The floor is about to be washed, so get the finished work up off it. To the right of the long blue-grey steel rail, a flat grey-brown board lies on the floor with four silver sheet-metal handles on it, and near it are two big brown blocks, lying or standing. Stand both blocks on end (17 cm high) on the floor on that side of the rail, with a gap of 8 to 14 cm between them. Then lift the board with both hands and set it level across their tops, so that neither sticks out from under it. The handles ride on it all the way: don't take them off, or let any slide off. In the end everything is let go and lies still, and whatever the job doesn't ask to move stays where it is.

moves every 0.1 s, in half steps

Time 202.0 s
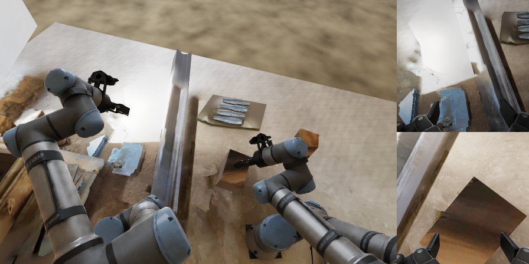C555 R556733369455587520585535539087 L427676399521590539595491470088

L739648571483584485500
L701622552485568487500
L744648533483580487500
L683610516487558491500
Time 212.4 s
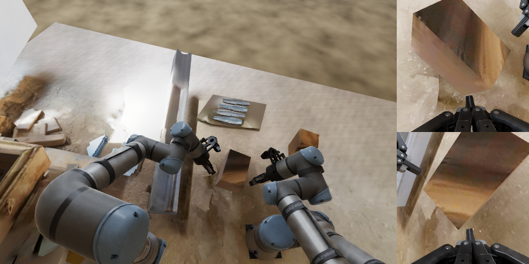C555 R566738348447585499578549539000 L525739361547587484536465414001

R498542500 L504540498
R496540500 L504538498
R496544500 L504542498
R496544500 L504542498
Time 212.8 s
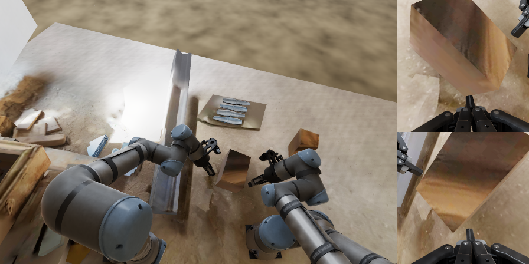C555 R565742348447585500578549539000 L525744361547587484536465414001

R496542500 L504540498
R496542500 L504538498
R496540498 L504536498
R496538498 L504534498
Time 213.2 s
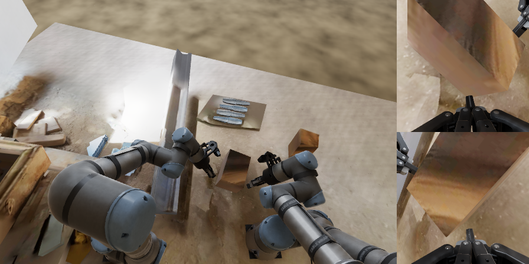C555 R565747348447585500578549539000 L526748361547587484536465414001

R496534498 L502530498
R494528500 L506526496
R490524501 L510522495
R488520503 L512518495
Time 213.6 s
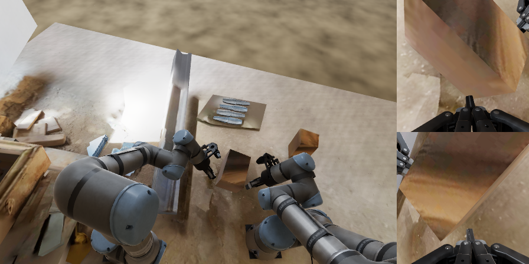C555 R564751348447585499578549539000 L527752360547587484536465414001

R486518503 L514516495
R486516503 L514514495
R488512501 L512510495
R490510501 L510508497
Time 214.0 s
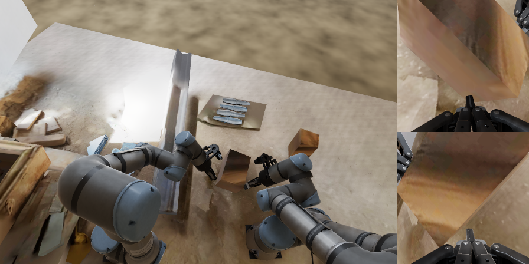C555 R562752349447585499578549539000 L528753360547587484536465414001

R492508501 L508506497
R494506502 L506504496
R494504500 L506500498
R496500500 L506498498
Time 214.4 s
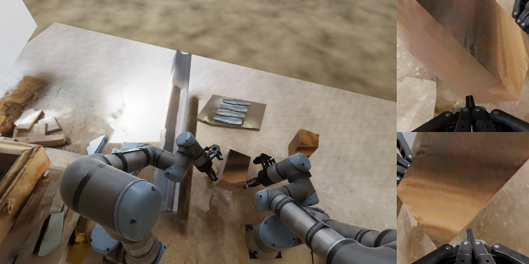C555 R561753349447585499578549539000 L529754359547587484536464414001

R496498500 L506496498
R496496502 L506492500
R498492502 L504490502
R498490504 L506488502
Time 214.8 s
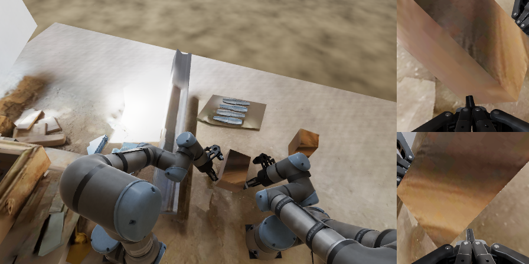C555 R561752349447585499578549539000 L530754359547587484536464414001

R498486506502500502500 L506484504
R498484506 L506482504
R499480508 L506480504
R500484506 L506482504
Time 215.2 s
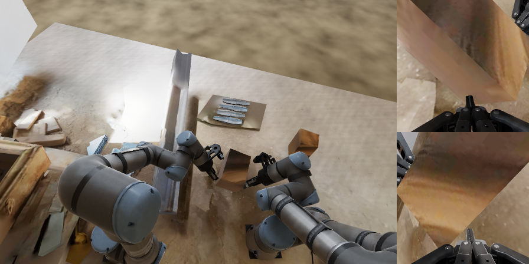C555 R561751350447585499578549539000 L530752360546587484536465414000

R498486506 L506486502
R498492504 L506490502
R498494502 L504492500
R496496502 L504494500
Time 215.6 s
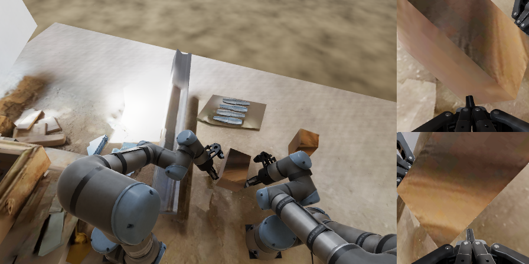C555 R561750350447585500578549539000 L530751360546587484536465414000

R496496502 L504494500
R496496502 L504496500
R496496502 L504496500
R498490504 L506490502
R498486506 L506486504
R501468514 L509466513
R504450522 L512448523
R506438531 L516436529
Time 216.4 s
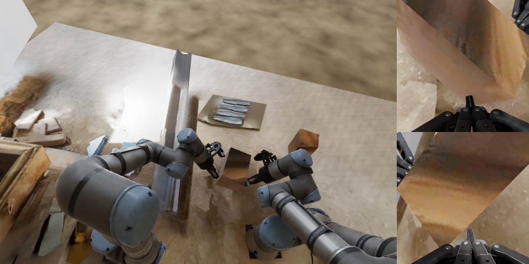C555 R562747351447585500578549539000 L530749361546587483536464414000

R507432535 L517430535
R509434537 L517432537
R509436539 L517434539
R509440539 L517440539
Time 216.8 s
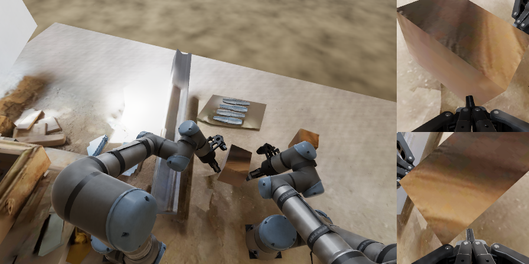C555 R563740356447585500578549539000 L532741365546587484536465414000

R509446541 L517444539
R509452541 L517448541
R509456541 L517452541
R509460541 L517458539
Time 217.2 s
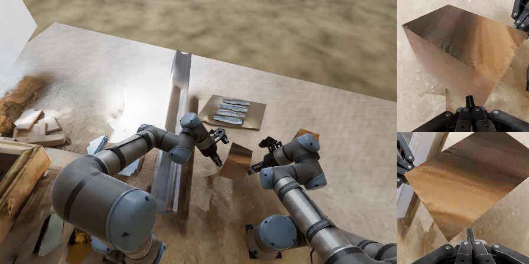C555 R565734360447585500578549539000 L533735370546587484536465414000

R511464541 L517464539
R511468541 L517468539
R511470541 L517470539
R509472541 L517472539
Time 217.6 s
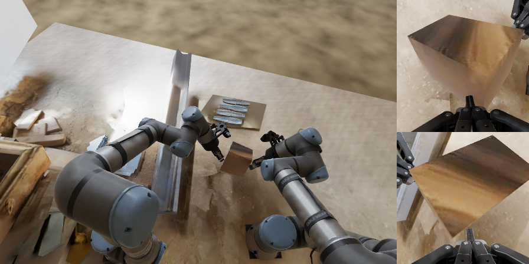C555 R567731365447585500578549539000 L535731375546587484536465414000

R509474541 L517474539
R509476541 L517476539
R509478541 L517478539
R511480539 L517482539
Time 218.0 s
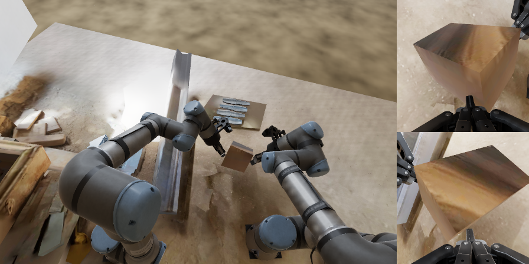C555 R568728370447585500578549539000 L537729380546587484536465414000

R511482539 L517482539
R511484541 L517484539
R511486541 L515486539
R511488541 L515488541
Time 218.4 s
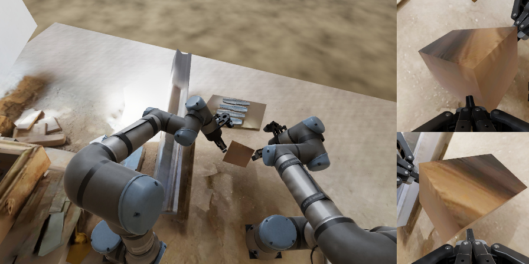C555 R570726374447585500578549539000 L538727384547587484536465414000

R511488541 L515490541
R511490541 L515490541
R511492541 L515492541
R511494541 L515494541
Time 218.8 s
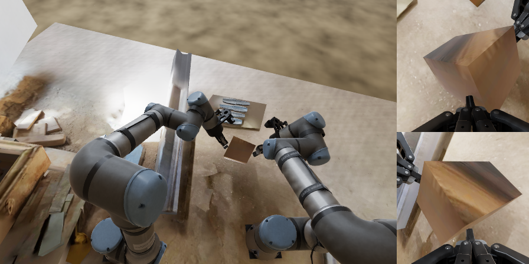C555 R571725379447585500578549539000 L540726389547587484536465414000

R511496541 L515496539
R511498541 L515496539
R511498539 L515498539
R511500541 L515500539
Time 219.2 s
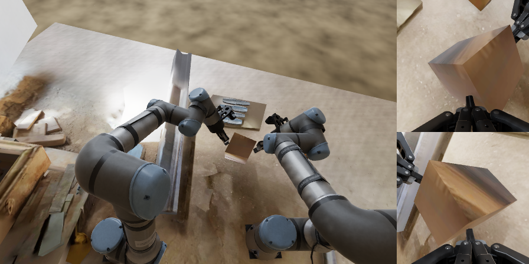C555 R573725384447585500578549539000 L541726394547587484536465414000

R511502541 L515502539
R511502541 L515504539
R511504539 L515504539
R511506539 L515506537
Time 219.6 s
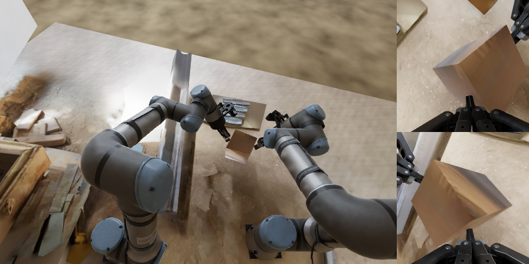C555 R574725389447585500578549539000 L543726399547587484536465414000

R511506537 L513506535
R510506531 L512506529
R508506529 L510506527
R506506527 L510506525
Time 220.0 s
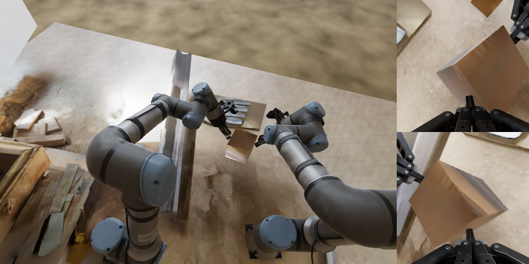C555 R576726392447585500578549539000 L544727403547587484536465414001

R506504525 L508506523
R504504522 L508506521
R504504520 L507506519
R505504516 L505504514
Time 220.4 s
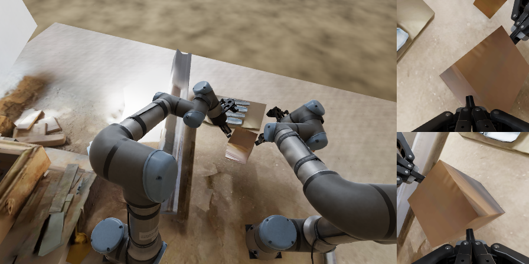C555 R577727395447585500578549539000 L545727405547587484536465414000

R505504512 L503504512
R501502508 L501502508
R500500506 L504500504
R498498504 L504498502
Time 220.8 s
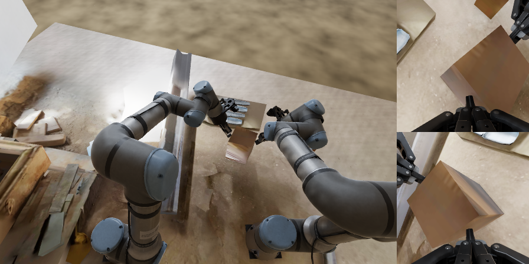C555 R577727396447585500578549539000 L546728406547587484536465414001

R498496504 L504494500
R496494502 L504492500
R496492502 L504490498
R496488502 L506484498
R496482502 L506478498
R496474502 L506472498
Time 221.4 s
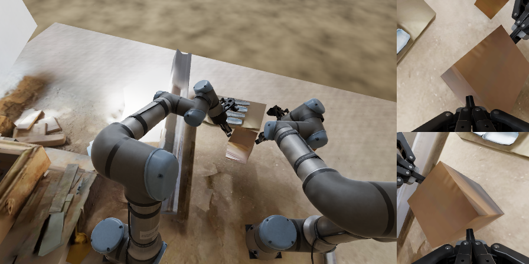C555 R577726396447585500578549539000 L546727406546587483536464414000

R496470502 L506466498
R496474502 L506470498
R496480502 L506476498
R496488502 L504484498
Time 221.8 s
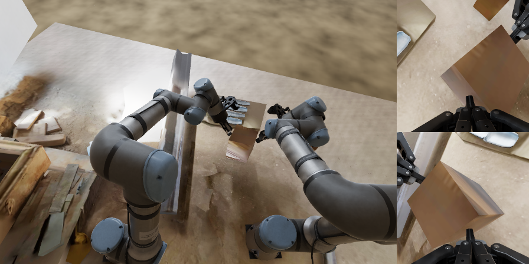C555 R577723396447585500578549539000 L546724406546587484536464414000

R496492502 L504488498
R496494502 L504490498
R496496502 L506490498
R496496502 L506492498
R496496502 L506492498
R504496504502498500500 L514492501502500498500
R511496509 L522494504502498496500
R521498514502496500500 L530494506
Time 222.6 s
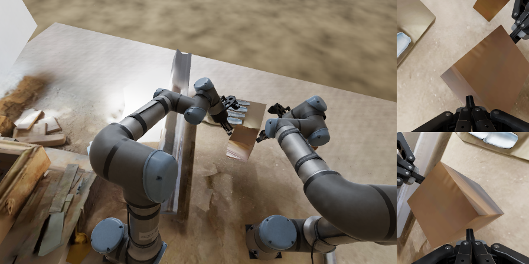C555 R578723397447585500578549539000 L546724406546587484537465414000

R527498516500494500500 L535494509502496498500
R531500518500494500500 L539494509
R533500519500494500500 L541494509500494498500
R533500519500494502500 L541494511
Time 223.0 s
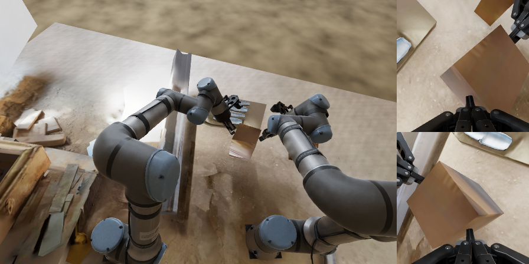C555 R581723399448585499577548541000 L550724408547587485538465414000

R531500518500494502500 L541494511
R531498518500494502500 L541496511500494498500
R531498518500494502500 L541496511
R531498518500494500500 L541496509
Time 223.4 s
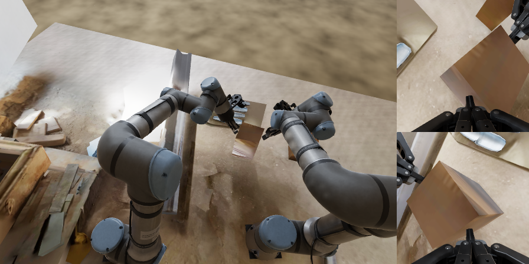C555 R586723401447585497576549543000 L554724409547587486540465415000

R531498518500494500500 L541494509502496498500
R531500518 L541494509502496498500
R533500519500494502500 L541494509502494498500
R533500519500494502500 L541494509
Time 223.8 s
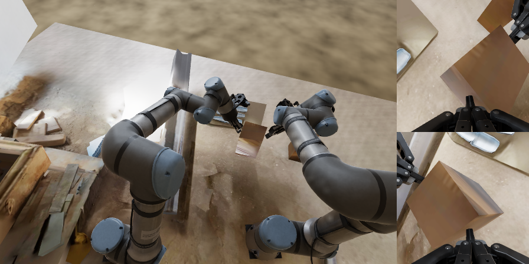C555 R590723403448585496575548544000 L558724410548587488542465416000

R533500519500494502500 L541494509
R533500519500494502500 L541494511500496498500
R531500518 L541494511500496498500
R531500516500494502500 L541494511500494498500
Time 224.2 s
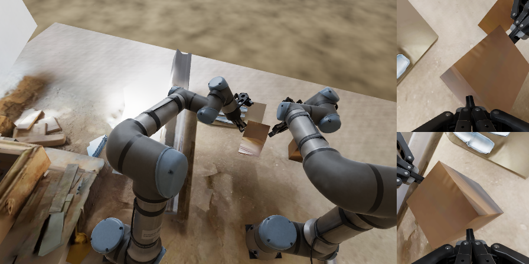C555 R594723405448585495574549546000 L562724412548587489544465417000

R531500516 L541494511
R531500516500494500500 L541494509
R531498518500494500500 L541496509500496498500
R533500519500494500500 L541496509500496498500
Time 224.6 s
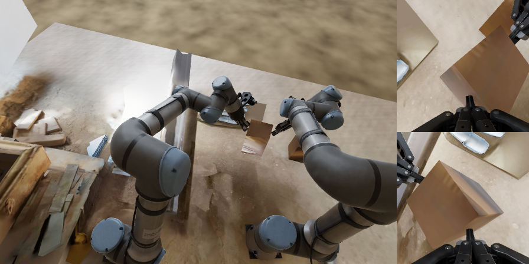C555 R598723407448585494573549548000 L566724413548587490546465418000

R533500519500494502500 L541496509500494498500
R533500519500494502500 L541494509
R531500518500494502500 L541494509
R531500518500494502500 L541496511502496498500
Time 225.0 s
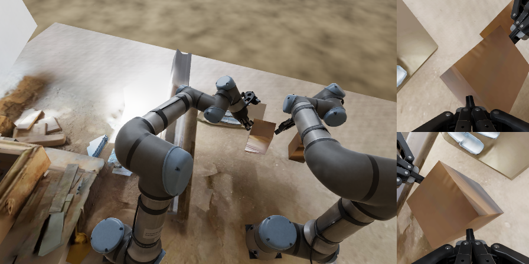C555 R603723409448585492572549549000 L570724414548587491547465419000

R531502518 L541496511502496498500
R525510514 L535506509
R519520512500496500500 L530514506
R511522509 L522516504
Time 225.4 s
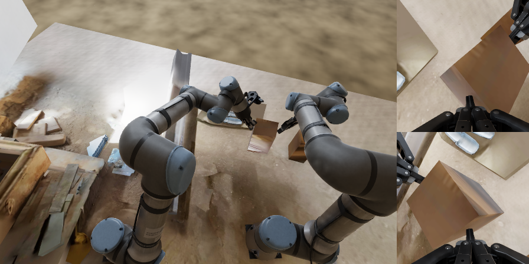C555 R606724411448585491571549551000 L574725416549587492549465420000

R506520504 L516514501
R502516504 L512510501
R500514502 L510508501
R498512502 L508506499
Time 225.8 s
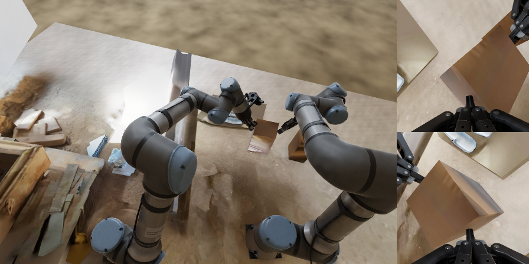C555 R607726411448585491571548551000 L575727416549587492549465420000

R496512500 L506506498500498498500
R496510500 L504506498
R496508498 L504506498
R498506498 L502504498
